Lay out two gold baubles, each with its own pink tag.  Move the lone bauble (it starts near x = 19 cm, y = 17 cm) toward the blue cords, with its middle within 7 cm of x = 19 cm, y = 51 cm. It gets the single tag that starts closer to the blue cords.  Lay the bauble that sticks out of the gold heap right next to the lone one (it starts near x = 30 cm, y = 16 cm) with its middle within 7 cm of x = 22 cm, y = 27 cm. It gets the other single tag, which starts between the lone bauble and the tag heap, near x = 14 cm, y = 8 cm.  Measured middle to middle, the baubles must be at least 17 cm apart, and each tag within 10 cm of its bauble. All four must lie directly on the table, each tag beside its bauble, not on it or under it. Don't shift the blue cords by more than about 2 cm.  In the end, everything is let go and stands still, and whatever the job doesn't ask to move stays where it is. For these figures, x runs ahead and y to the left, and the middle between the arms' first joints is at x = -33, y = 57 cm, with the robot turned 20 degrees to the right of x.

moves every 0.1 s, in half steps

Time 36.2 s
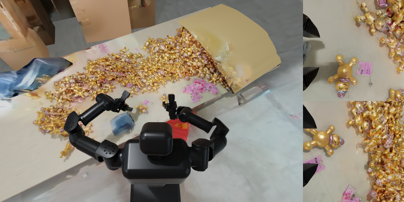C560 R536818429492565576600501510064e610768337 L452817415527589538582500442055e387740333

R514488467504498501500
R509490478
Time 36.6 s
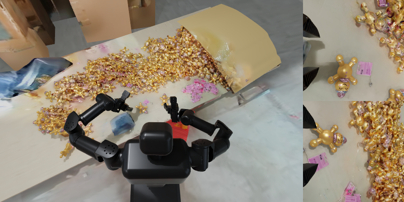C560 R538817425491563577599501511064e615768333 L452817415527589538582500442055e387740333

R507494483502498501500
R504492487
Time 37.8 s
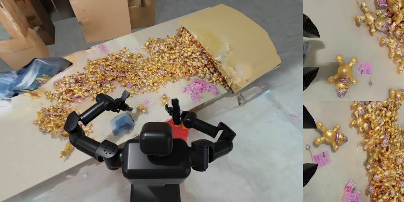C560 R540815421490561579599501513064e618766329 L452817415527589538582500442055e387740333

hold
hold
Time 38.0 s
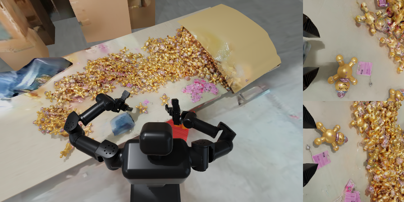C560 R540815421490561579599501513064e618766329 L452817415527589538582500442055e387740333

hold
hold
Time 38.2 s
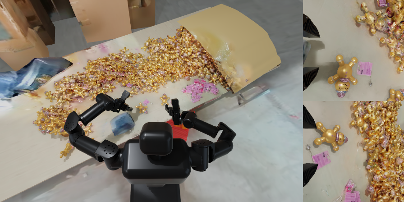C560 R540815421489561579599501513064e618766329 L452817415527589538582500442055e387740333

hold
hold
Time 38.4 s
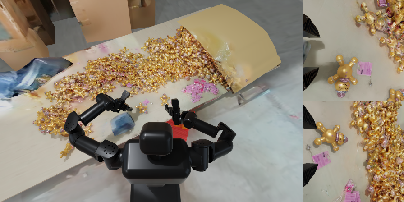C560 R540815421489561579599501513064e618766329 L452817415527589538582500442055e387740333

done
